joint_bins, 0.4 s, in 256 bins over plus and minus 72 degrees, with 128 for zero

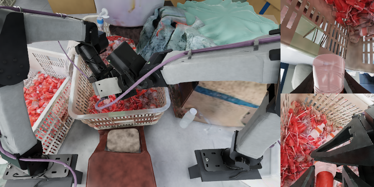R joints 60 105 72 -18 5 -60, 251 84 477, 39 51 -77, 75 30 59, 33. L joints -25 117 87 -72 37 -74, 263 94 448, -41 -47 -78, 79 -61 -5, 29. Camera -77 13 912, 56 -5 -82, -4 -100 3

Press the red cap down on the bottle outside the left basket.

128 117 124 122 130 131 98 138 125 128 119 123 141 0
